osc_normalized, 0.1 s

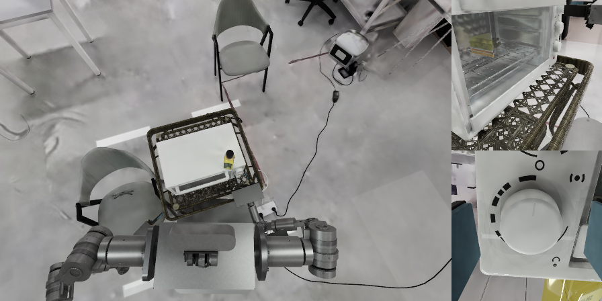R 342 -149 239, 95 31 1, -31 94 -12, 54. L 108 231 224, 76 -64 -6, -65 -76 -2, 82. Camera 59 -47 1412, 34 -1 -94, 0 -100 2

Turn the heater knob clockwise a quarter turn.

[-0.002, -0.004, -0.017, -0.105, -0.031, -0.001, -0.32, 0.000, 0.000, 0.000, 0.000, 0.000, 0.000, -1.00]
